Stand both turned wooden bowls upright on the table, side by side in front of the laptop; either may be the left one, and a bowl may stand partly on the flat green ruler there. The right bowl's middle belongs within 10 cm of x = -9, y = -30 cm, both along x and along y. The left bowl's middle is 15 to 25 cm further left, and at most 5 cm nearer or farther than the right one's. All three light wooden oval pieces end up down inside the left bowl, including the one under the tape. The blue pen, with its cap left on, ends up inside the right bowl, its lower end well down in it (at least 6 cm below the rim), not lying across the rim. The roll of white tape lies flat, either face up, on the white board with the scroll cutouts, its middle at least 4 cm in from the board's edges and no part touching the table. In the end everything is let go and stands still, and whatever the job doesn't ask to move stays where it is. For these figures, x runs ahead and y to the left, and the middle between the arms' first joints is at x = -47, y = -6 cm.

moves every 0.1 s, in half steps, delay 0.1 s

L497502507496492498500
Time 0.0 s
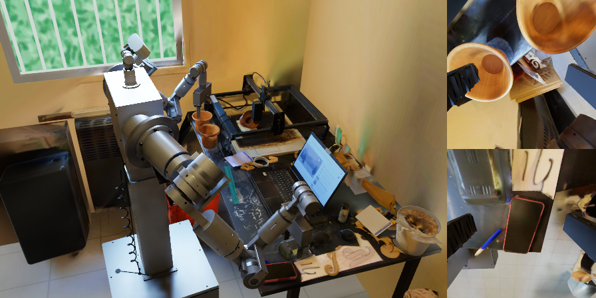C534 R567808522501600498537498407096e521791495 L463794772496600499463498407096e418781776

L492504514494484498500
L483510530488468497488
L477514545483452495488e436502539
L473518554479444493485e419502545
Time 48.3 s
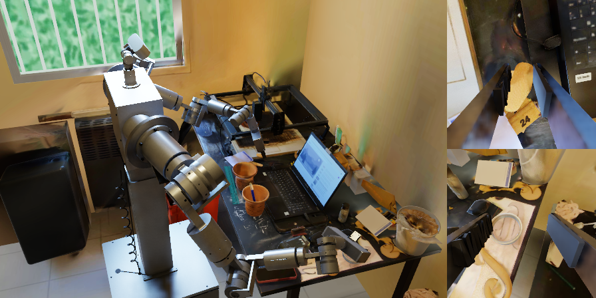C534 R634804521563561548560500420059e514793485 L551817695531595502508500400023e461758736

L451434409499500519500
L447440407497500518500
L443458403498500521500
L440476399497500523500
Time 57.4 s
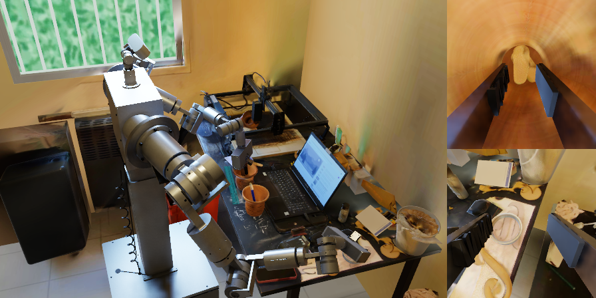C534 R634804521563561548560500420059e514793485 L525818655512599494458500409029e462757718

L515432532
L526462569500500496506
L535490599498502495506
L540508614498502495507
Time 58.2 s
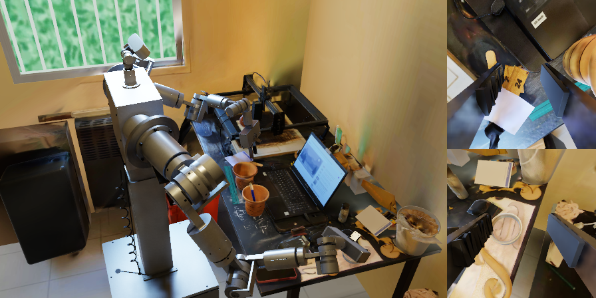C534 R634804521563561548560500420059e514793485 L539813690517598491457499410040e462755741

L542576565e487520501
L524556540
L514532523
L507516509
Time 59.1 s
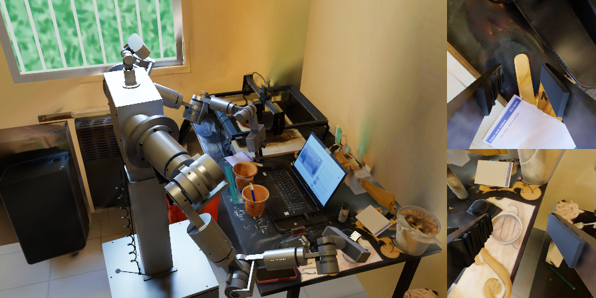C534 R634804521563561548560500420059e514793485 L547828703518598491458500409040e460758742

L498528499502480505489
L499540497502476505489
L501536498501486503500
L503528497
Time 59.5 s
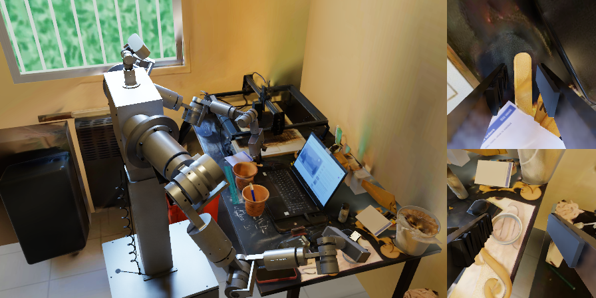C534 R634804521563561548560500420059e514793485 L547834703517598495471500404030e461759738

L503520499
L500512500
L500506500
hold
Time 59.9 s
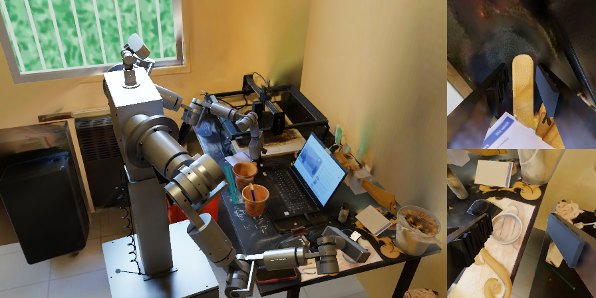C534 R634804521563561548560500420059e514793485 L548838702517598495472500404030e460759736

hold
hold
L500500500500500500495
L500500500500500500495
L500500500500500500493
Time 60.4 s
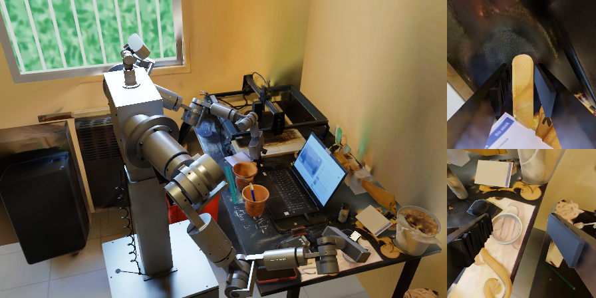C534 R634804521563561548560500420059e514793485 L548838702517598495472500404026e460759736

L500500500500500500493
L500500500500500500493
L500500500500500500495
L500500500500500500495
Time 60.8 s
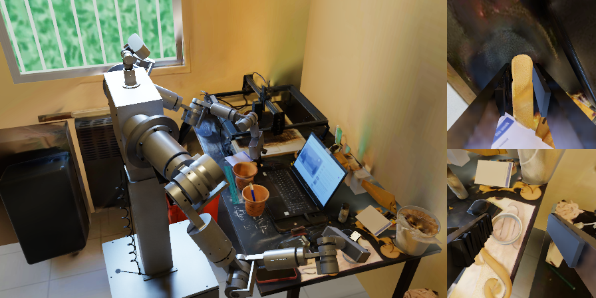C534 R634804521563561548560500420059e514793485 L548838702517598495472500404021e460759736

L500500500500500500507
hold
hold
hold
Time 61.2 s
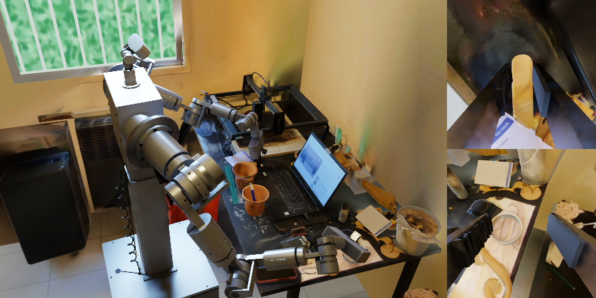C534 R634804521563561548560500420059e514793485 L548838702517598495472500404022e461759735

L515496495
L527494492
L520478493
L512462496
L496432490
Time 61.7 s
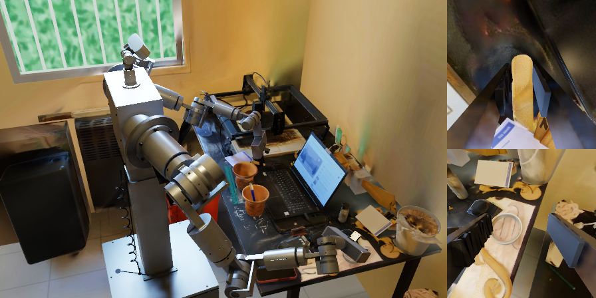C534 R634804521563561548560500420059e514793485 L552835701516599495471500404022e463756733

L481408483499500497500
L469406459495500485500
L458408433494500478500
L451414419492500477500
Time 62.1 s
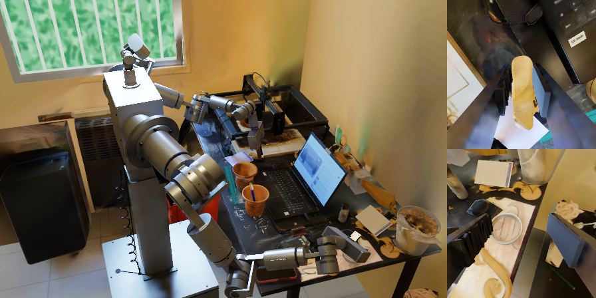C534 R634804521563561548560500420059e514793485 L546815694523597493471500404022e462757739

L450418412492500477500
L451440398494502478500
L458460387492500477500e480538449
L461480391493500480500e477538441
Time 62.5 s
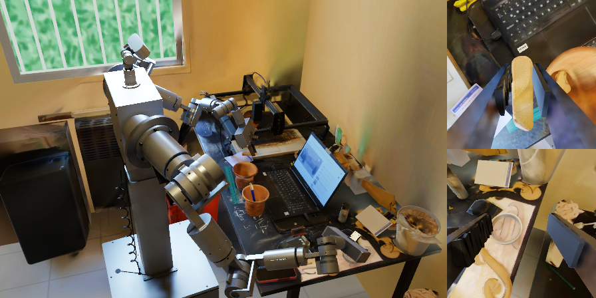C534 R634804521563561548560500420059e514793485 L536800673540591488472500404022e458763738

L465496395494500482500
L477500425496502490500
L485502457498502495500
L495500481
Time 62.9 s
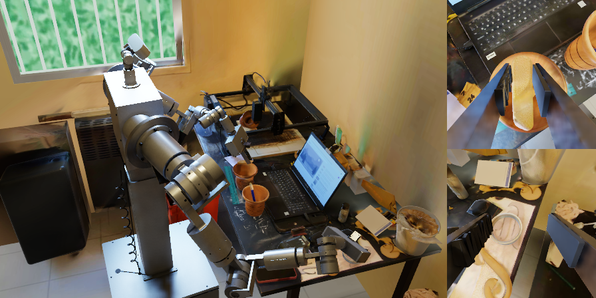C534 R634804521563561548560500420059e514793485 L530798655550585485471500404022e454768728

L498500495
hold
hold
L500510500499500493500
L502520501496500488500
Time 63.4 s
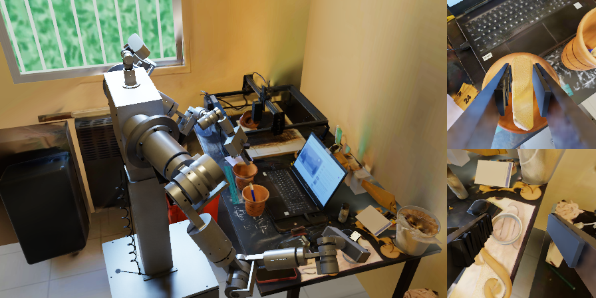C534 R634804521563561548560500420059e514793485 L530799653552584484471500404022e452770728

L501544503493498475500
L501564503489498463500
L494566504491500470500
L493558506494500478500
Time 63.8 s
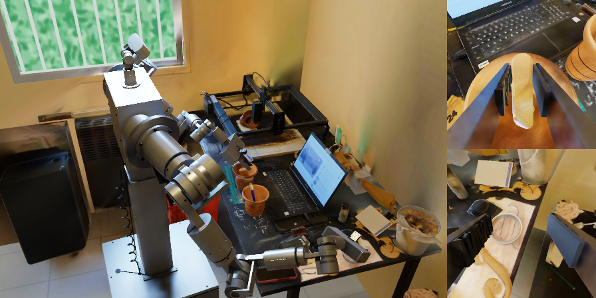C534 R634804521563561548560500420059e514793485 L531807653569570479472500404022e442780734

L497544503497500490500
L497534503
L499514502500500500514
L499506502500500500508
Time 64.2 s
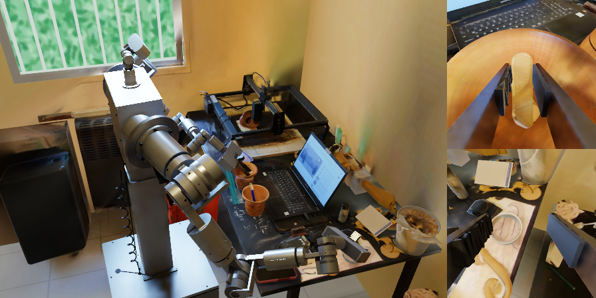C534 R634804521563561548560500420059e514793485 L530816653573565478471500404026e434785737

hold
hold
hold
hold
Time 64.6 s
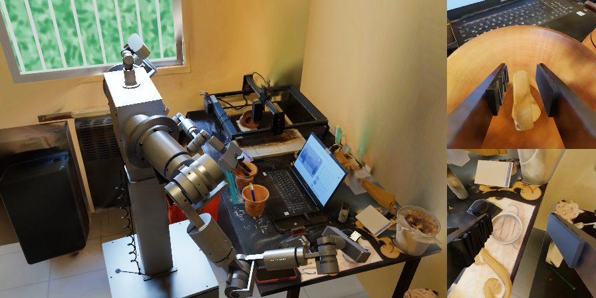C534 R634804521563561548560500420059e514793485 L530816653573565478471500404030e434785738

L496490500
L491478501
L483452504
L475430507
L465414512503486519515
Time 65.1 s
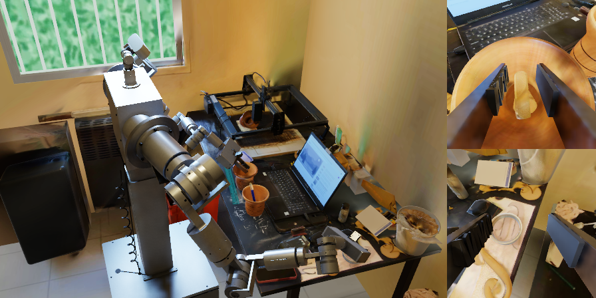C534 R634804521563561548560500420059e514793485 L527809654573565478472500404030e436784736

L455404514506472539515
L460404503504474536515
L468416500503480529511e551450408
L478442502502486520506e532464433
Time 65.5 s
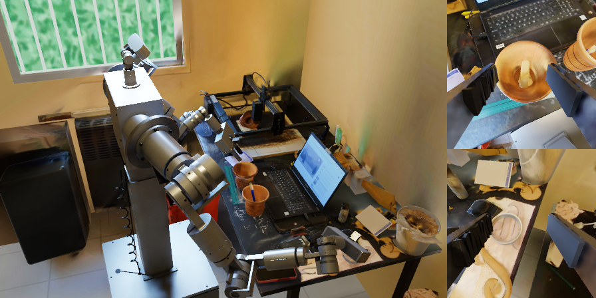C534 R634804521563561548560500420059e514793485 L518790658557582494490500401054e447776723

L489466495500492511500
L494484500500496506500
L501494498
hold
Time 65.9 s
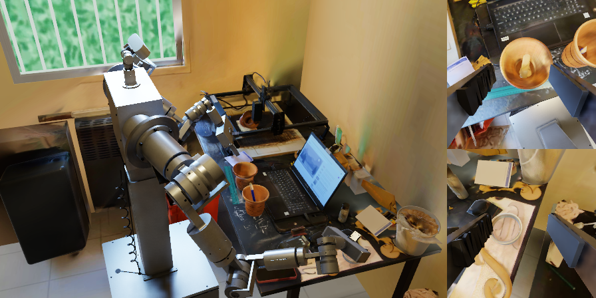C534 R634804521563561548560500420059e514793485 L515784658550587497495499400059e451771714

hold
hold
hold
hold
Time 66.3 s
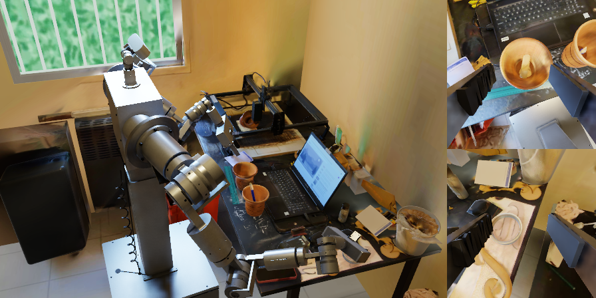C534 R634804521563561548560500420059e514793485 L515784658550587497495499400059e452771714

hold
hold
hold
hold
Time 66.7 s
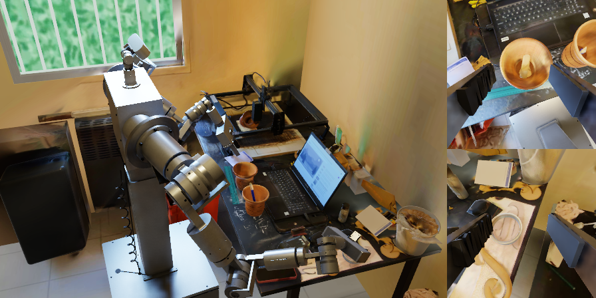C534 R634804521563561548560500420059e514793485 L515784658550587497495500400059e452771714

hold
hold
hold
hold
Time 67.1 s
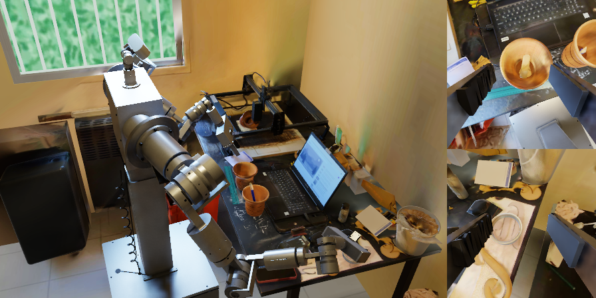C534 R634804521563561548560500420059e514793485 L515784658550587497495500400059e452771714

done
